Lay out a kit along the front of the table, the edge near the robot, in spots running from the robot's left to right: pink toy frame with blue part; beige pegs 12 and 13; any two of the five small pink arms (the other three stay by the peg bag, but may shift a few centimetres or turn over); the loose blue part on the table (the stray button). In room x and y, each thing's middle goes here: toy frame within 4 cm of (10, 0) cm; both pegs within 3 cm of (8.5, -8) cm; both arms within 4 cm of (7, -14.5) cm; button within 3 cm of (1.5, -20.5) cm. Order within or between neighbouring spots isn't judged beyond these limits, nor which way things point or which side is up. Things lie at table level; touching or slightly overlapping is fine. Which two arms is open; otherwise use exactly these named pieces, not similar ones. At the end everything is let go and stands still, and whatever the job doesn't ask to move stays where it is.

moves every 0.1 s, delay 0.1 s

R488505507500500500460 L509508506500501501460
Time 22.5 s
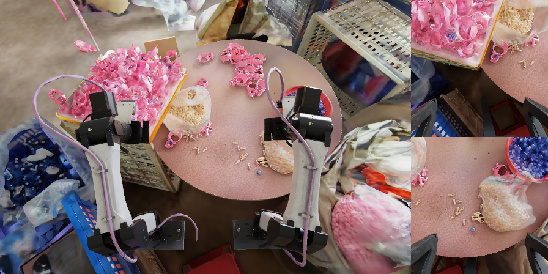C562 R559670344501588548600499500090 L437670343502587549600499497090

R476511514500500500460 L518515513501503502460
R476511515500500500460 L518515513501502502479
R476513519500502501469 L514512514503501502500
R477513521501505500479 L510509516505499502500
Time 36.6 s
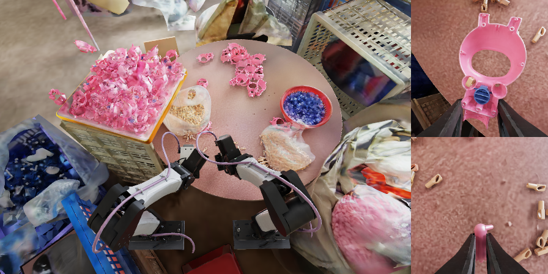C562 R516738347485586548595500531010 L474736335486585551599512508035

R497521498502491502500 L494527490500488503490
R493510505503494503500 L492513498502492501490
R493505507503496503500 L493507502502494502490
R495502505502497502513 L493504501501496502520
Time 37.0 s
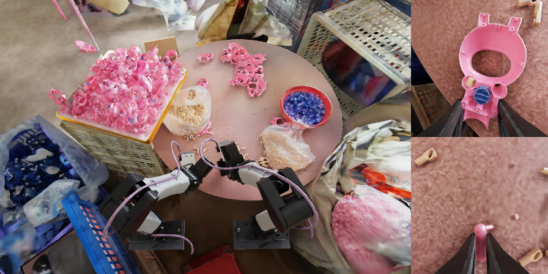C562 R516742346482586548594499535010 L474741332482585549598511516035

R497504502500497501513 L493504500500498503520
R498505500499497501509 L493505499500498504514
R498506500499497501500 L493505498500499504500
R498506500 L492505498499499504500
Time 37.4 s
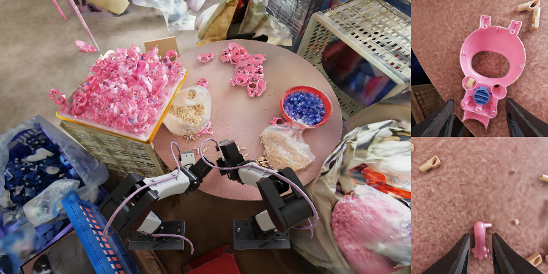C562 R516742346481585549593500536022 L474741333482585550598510517053

R498506500 L491505498499499505500
R498492500 L491483498499499505500
R498478500 L492460497499499505500
R509469496496500500500 L498455509493500501500
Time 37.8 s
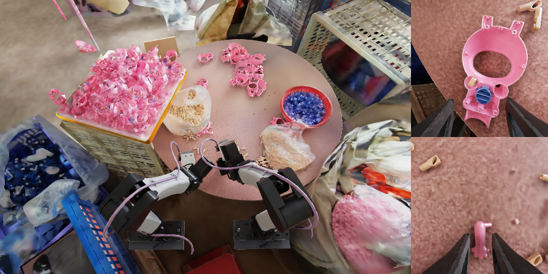C562 R516741346482586548593500536022 L474738332482585550598511517053

R520465495494503499500 L503462518487501499500
R520480492492502498500 L497487510484501502500
R527496484488502497508 L498507505480504503467
R532505479487501497508 L502515505479506501467
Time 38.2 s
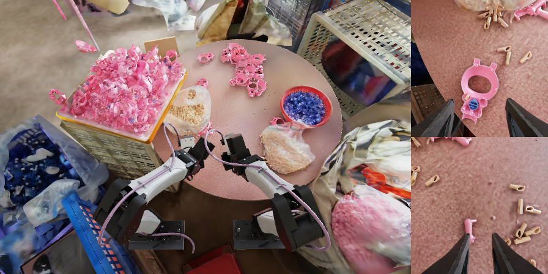C562 R522731346484586548595500531026 L477725340485588546598507519038

R535503480488502498505 L506513513480505499483
R535501482490501499500 L510511519482505497500
R534505480489500499500 L512513519481506496500
R532507481490500499500 L511515516481506496500
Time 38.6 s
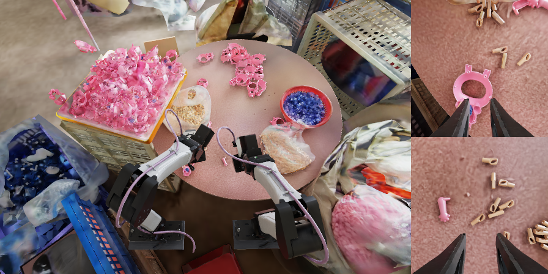C562 R536731341491591541597500522030 L480727348489594532599506516021

R528508482490499499500 L509518513482505496500
R522508483491498500500 L507519508483505496500
R519509485492498501500 L506518506484504497500
R514508487493497501500 L504517505486504497500
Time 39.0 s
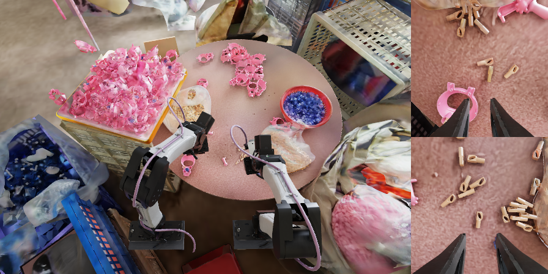C562 R546732337495594534598499517030 L484731354494598520599503513021

R510508489494497501500 L503515503487504498500
R504507491495496502500 L501512499490503499500
R503507492494497502500 L500512498489503499500
R503508493494498502500 L499513497489503499500
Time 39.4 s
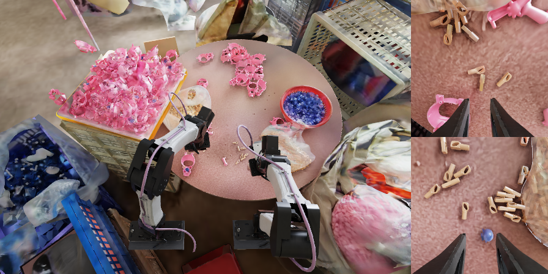C562 R550733335496595532599499517030 L486732356497599515599501511021

R503508493493499502500 L499514499488502498500
R504508494493500502500 L498516499488502498500
R505507495494500501500 L499515499487502498500
R505505497495500501500 L499515498488503498500
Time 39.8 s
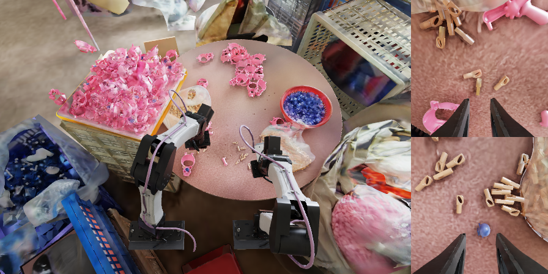C562 R552735333496596527599500515030 L487734359500600509599500510021

R503503499496500501500 L499512496490502499500
R501502500497499501500 L497510493491502500500
R500501501498498501500 L497509492493502500500
R500501501498498501500 L496509494494502500500
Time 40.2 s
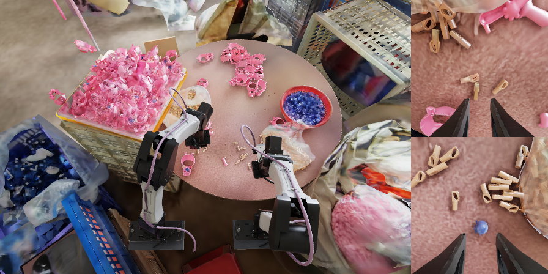C562 R552736332496597525599500514030 L487735359501600505600499509021

R499501501498498502500 L496509494494501500500
L496509494494501501500
L495509494494501501500
L495509494494501501500
L495509494494501501500
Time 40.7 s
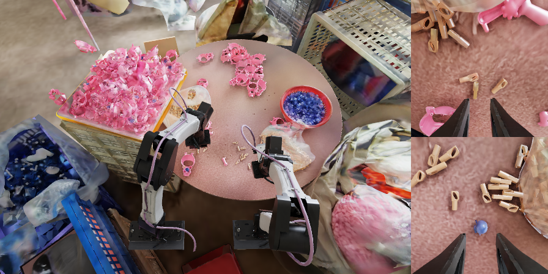C562 R553736332496597525599500515030 L487735359501600505600499509021

L495509494494501501500
L495509494494501501500
L496508495495501501500
L498505497497501500500
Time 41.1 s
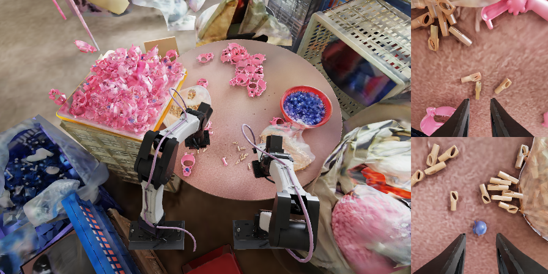C562 R553736332495597523599501516030 L486737358500600501600500509021

hold
hold
hold
hold
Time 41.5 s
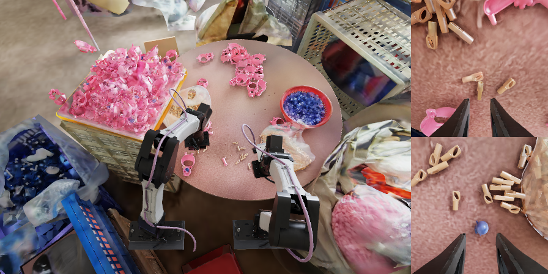C562 R552736332495597523599502516030 L486737357500600500600500508021

R501505500500501499500 L500505500500502500500
R501510499500502499500 L501509500500504500500
R501512500 L501511500500504500500
R501514499500503499500 L500513499500505500500
R500514498500503499500 L500514498500505500500
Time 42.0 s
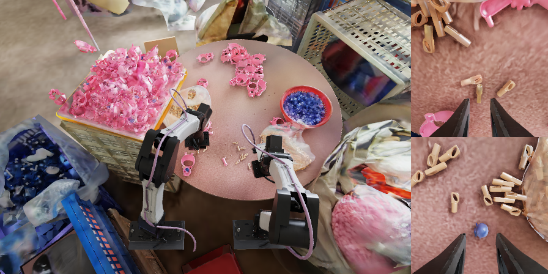C562 R552738333495597523599502516030 L486739358501600500600499505021

R500514498500504499500 L499514497499505500500
R501512498501504499500 L500513497499504500500
R502512498501503499500 L500512498
R501512497 L499512497
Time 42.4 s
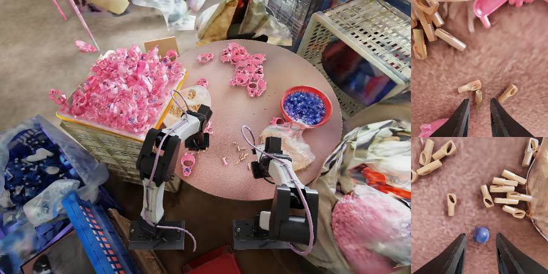C562 R552740333495597523599502514030 L486741358501600500600499500021

R501510498 L499511497
R501508497 L499509496
R501506498 L499507497
R501506497 L499506497
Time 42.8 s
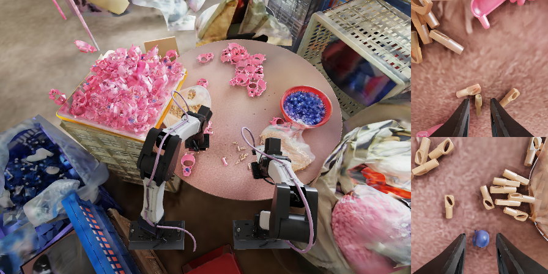C562 R552741333495597524599502514030 L487742358501600500600499500021

R500506496 L499506497
R501506495 L499506496
R501506495 L499506496
R501506495 L499506496
R500506495 L499506496
R500506495 L499506496
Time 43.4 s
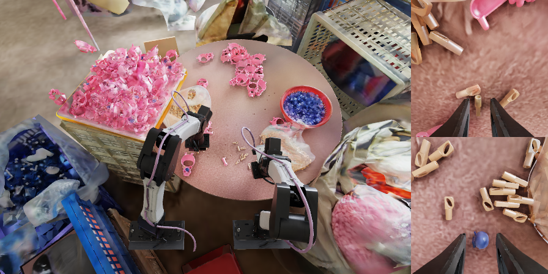C562 R552742333495597524599502514030 L487743358501600500600499500021

R501505496 L499505497
R501503498 L499503499
R501503497 L500501499
R501503497
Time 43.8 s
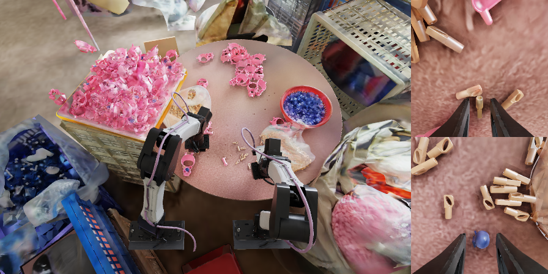C562 R552742333495597524599502514030 L486744357501600499600499500021

R501503497
R501503497
R501503497
R501503498
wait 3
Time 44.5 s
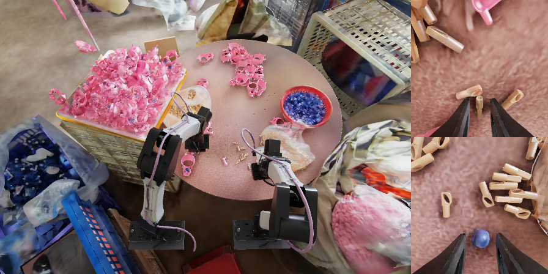C562 R553743332495597524599502512030 L486744357501600499600499500021

hold
hold
R499500499499500500479 L499501499500500501484
R499500499499500500479 L499501499500500501484
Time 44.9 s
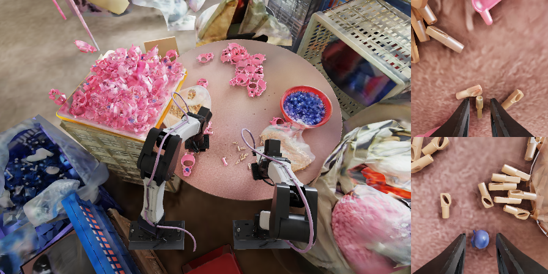C562 R553743332496597524599501512021 L486744358501600500600499500012

R499500499499500500488 L500501499500500500493
hold
hold
L499501498
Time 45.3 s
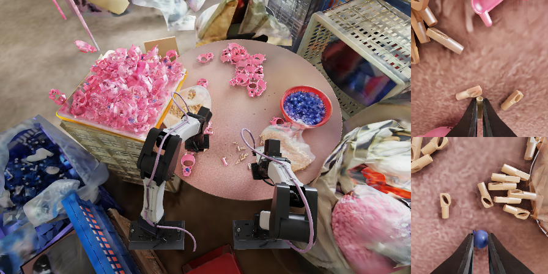C562 R553743332496597524599501512014 L486744358501600500600499500005

R499494500500500500505 L499493498499500501506
R500487499 L499484498
R500479500 L500474499
R500471501 L500464500
R500475504 L502466503
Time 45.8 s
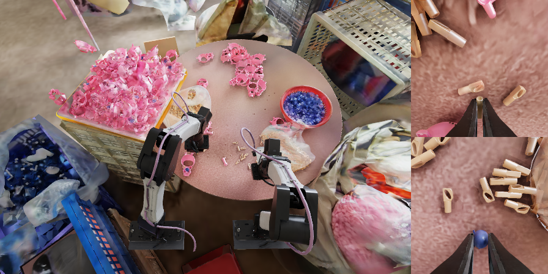C562 R553739332496597522599501512014 L486742357499600497600501500005

R500483502 L502472503
R500492499 L501478502503500499500
R500494500 L502480503503500499500
R501493503 L502480505504500499500
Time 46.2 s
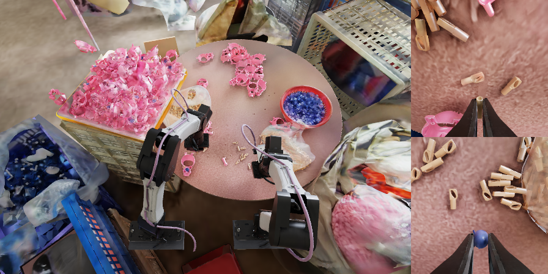C562 R552737331496598522599502512014 L486740356499600496600501500005

R501493504 L502480505504500498500
R501493505 L503480505504500498500
R501493505 L503480505504500498500
R501493505 L503480506505500498500
R501493505 L503480506505500498500
R501493505 L503480506505500498500
R501493505 L502480506504500499500
R501494504 L502481505504500499500
R501496503 L502483505504500499500
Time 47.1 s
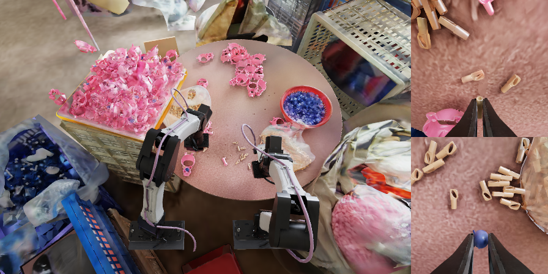C562 R553736332496597523599501512014 L486738356499600497600501500005

L502486505503500499500
L502487504503500499500
L502487504503500499500
L502487505503500499500
L502487505503500499500
L502487505503500499500
L502487504503500499500
L502487504503500499500
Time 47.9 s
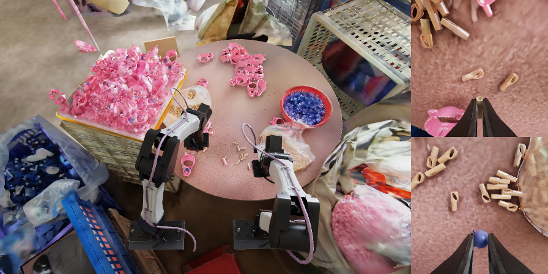C562 R553735332496597524599501512014 L486738356499600497600501500005

L502488504503500499500
L502491504
L502492504
L501493503
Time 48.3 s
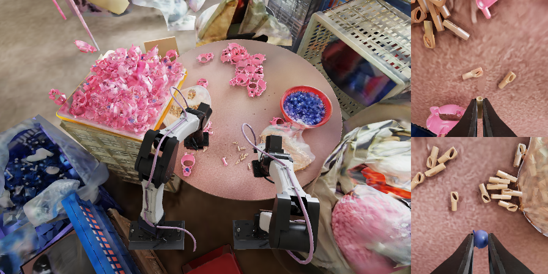C562 R553735332496597524599501512014 L486736357500600498600500500005

L501494502
L501494502
L501494502
L501495502
R487498500499503500500 L505492493501508500500
R474495501499506500500 L509489484501516500500
R464495502500509501500 L511491476501523500500
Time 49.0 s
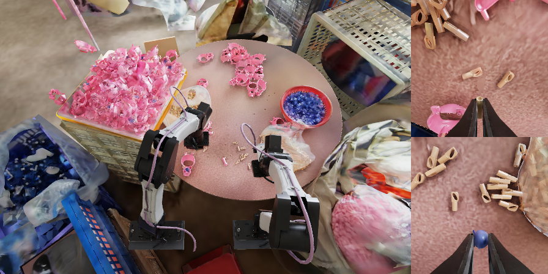C562 R549735333497597523599500513014 L486735356501600499600499496005

R463497502500514501500 L513496469500527500500
R466503501500517500500 L512507471500528501500
R468508502500519500500 L511515476500528500500
R474519502499519500500 L509523484501528500500
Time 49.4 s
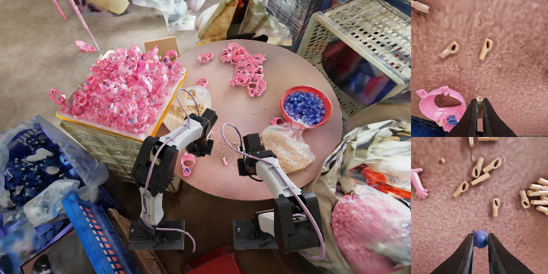C562 R535734333497597523600501507014 L490735346500600498595499469005

R479526505501520500500 L507527490502528499500
R488524506502516500500 L505524497502520499500
R495522505503512500500 L505521501502513499500
R501515503503508500500 L504515503502507499500
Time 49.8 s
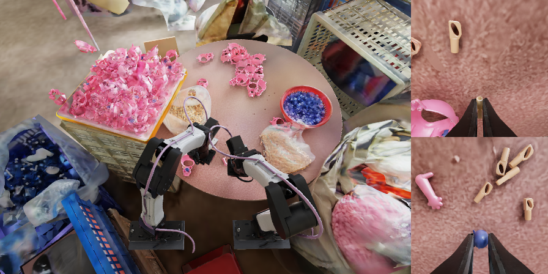C562 R529741334500598522600501494014 L491740344501600499587499451005

R502511501502505499500 L503514500501504500500
R502507499501503499514 L501513497499503501516
R502507497500502499513 L500511497499502501516
R503507496500502499508 L500511497498502502510
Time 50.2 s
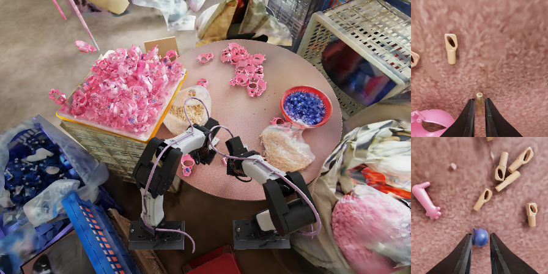C562 R529742335500597524600502491026 L491741345502600501586499449020

R503507496 L499511496498502502500
R503507495 L499511496498501502500
R503507495 L499511496498501502500
R503493495 L499497496498501502500
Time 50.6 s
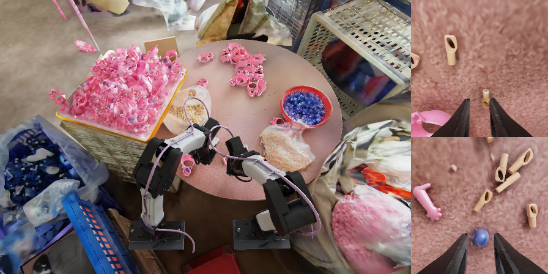C562 R529742335500597524600502491026 L491741345502600501586499448020

R503479495 L499483496498501502500
R509466496 L498477500498507502500
R513457500 L497474506500513501500
R517464497 L496478507500515500500
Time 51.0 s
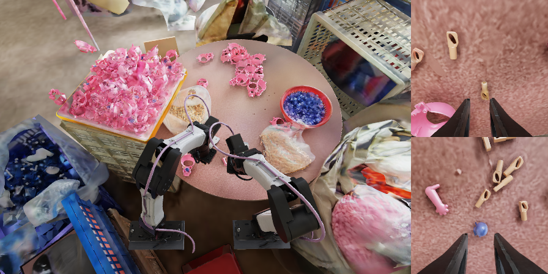C562 R530732337499596527599504490026 L492737345501600500583499445020

R526473493496500497540 L492486509499517501500
R532478492494499497540 L488492513499518501500
R532481493495498498540 L489495515499517501500
R533481497497497499524 L489501516499518501500
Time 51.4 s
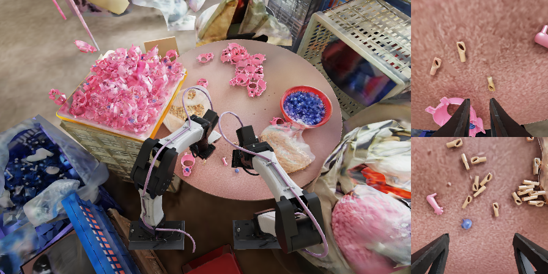C562 R539723337502597526599501486075 L489731350502600501574499432020

R533482498497495500514 L489506516498519502500
R531484499498495500500 L489511515497518502500
R530485500498494500500 L489514515497518502500
R526488499498494500500 L491513514497517502500
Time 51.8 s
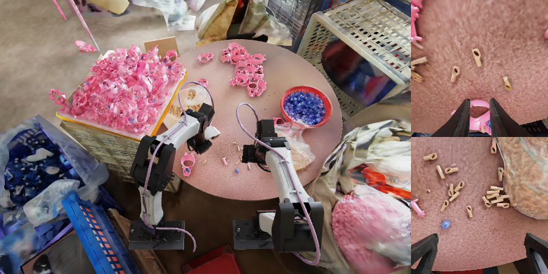C562 R551717338503597525599500485088 L486731355502600501562499422020

R524491500498494500500 L492513512498516502500
R520494500498495501500 L494512511498514501500
R511499499498495501500 L495511507498510501500
R509500499498496501500 L495511508498509501500
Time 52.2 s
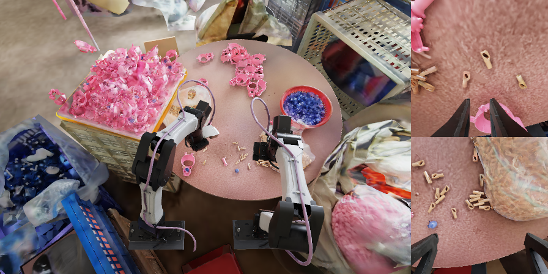C562 R559713339504597525599500486088 L484733359502600500551499414020

R507500500498496501500 L496512508498509501500
R509499501499497501500 L496513508498509501500
R508500502499498501500 L496514507498508501500
R507500501499498502500 L496513506498507501500
